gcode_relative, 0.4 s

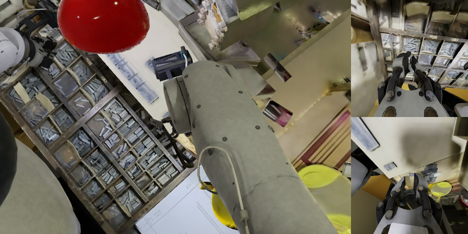R 354 -71 135, 1 3 -100, 91 -42 0, 21. L 244 317 -62, 34 3 -94, 8 -100 0, 1. Camera 231 -146 952, 13 13 -98, 73 -68 0

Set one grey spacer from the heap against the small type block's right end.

T1 G91 G1 X2.1 Y0.1 Z-0.1 A0.0 B0.0 C0.0 S16.1
T2 G91 G1 X-0.2 Y0.1 Z0.4 A0.0 B0.0 C0.0 S0.2
